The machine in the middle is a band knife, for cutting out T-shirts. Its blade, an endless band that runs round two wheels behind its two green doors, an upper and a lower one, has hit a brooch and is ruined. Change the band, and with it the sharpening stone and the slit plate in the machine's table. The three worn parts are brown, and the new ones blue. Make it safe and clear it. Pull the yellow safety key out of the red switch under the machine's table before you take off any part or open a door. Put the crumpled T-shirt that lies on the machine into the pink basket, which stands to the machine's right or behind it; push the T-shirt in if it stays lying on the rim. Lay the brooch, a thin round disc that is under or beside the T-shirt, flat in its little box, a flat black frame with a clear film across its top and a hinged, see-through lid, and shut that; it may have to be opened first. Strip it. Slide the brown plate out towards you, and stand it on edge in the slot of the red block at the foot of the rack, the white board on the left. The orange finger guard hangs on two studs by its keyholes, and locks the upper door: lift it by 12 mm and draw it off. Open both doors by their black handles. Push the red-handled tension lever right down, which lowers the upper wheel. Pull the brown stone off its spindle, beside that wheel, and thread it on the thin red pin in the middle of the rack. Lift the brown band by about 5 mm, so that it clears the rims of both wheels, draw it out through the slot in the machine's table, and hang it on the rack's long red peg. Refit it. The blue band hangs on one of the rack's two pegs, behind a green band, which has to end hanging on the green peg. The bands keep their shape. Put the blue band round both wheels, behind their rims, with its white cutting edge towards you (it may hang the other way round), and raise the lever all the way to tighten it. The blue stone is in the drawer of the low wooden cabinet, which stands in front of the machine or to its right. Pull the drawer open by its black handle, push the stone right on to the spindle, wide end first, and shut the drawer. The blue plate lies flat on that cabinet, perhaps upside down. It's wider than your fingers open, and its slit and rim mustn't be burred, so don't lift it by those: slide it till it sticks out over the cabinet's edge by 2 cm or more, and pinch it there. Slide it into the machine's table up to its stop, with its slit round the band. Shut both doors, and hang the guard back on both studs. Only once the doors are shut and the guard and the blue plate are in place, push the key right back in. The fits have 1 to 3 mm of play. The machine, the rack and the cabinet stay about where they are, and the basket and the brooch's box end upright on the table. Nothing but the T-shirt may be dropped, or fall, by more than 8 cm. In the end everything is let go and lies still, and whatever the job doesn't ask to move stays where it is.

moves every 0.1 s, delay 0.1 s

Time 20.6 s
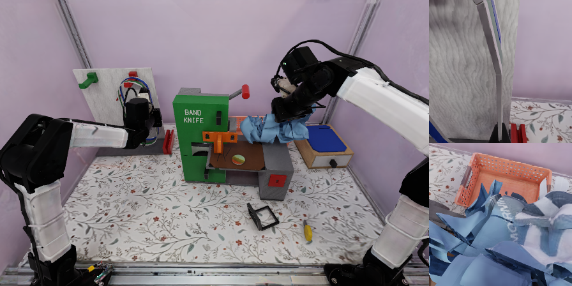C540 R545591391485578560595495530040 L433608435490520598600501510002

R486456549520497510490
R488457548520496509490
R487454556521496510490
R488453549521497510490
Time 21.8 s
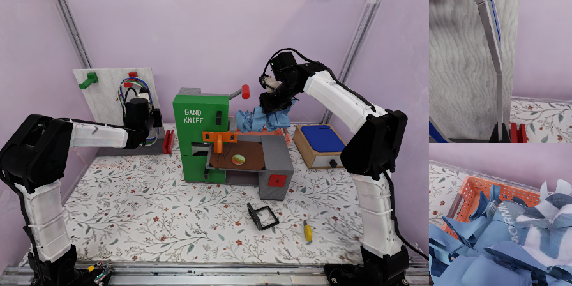C540 R543603422480577560594498534040 L433608435491520598600501509002

R496485538512497505490 L500473497500502500499
R496484524510497504490 L500471497
R492485518508497503490 L499463496501503500499
R492487514506498502490 L498455494502502500499
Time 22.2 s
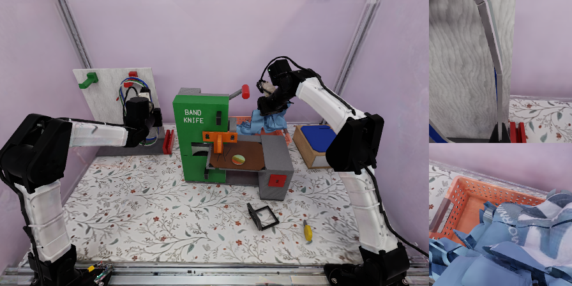C540 R544612431479579558593499536040 L433608436492522597600501508002

R493482513507498502490 L497453494503502500499
R494493510504498501490 L496455494504501499499
R496506507500499499490 L496462495504500499499
R497505505499499499490 L496470495504500500499
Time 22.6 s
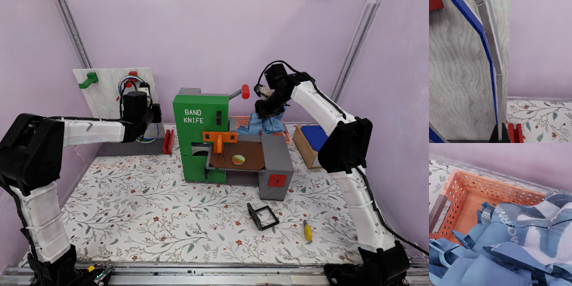C540 R542618433479581554593500537040 L434603435494523597600501506002

R497511504499499499490 L496473496503499500499
R499516500498499498490 L496473496504499500499
R498507502 L496472496504499500499
R497505505504499500490 L496473496504499499499
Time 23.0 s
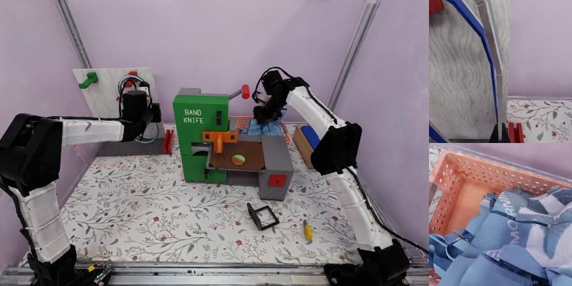C540 R542626433480585549593500537039 L434603435494524597600502506002

R498504505505499500490 L497476497504500499499
R498508504504499500490 L498486499
R498507505503500500490
R497510505 L499509501
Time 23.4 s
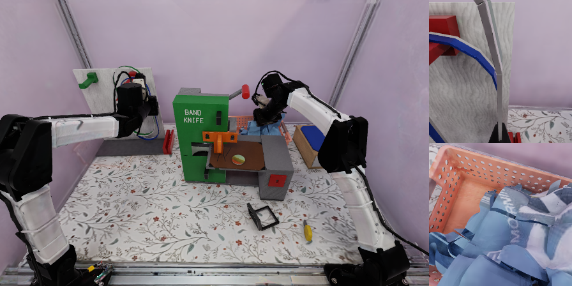C540 R542627433480584550592500538039 L433594434494518598600500506002

R498513504 L501511501
R498515503 L501510501
R499517500 L501510501
R499518499 L501510501
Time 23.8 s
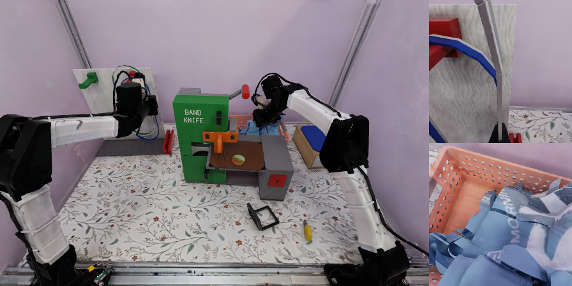C540 R542628434479582553592499538039 L433593434494518598600500506002

R500521498 L501510501
R500520498497500498490 L501510501
R500520497497500498490 L501509501
R500519497496500498490 L501509501
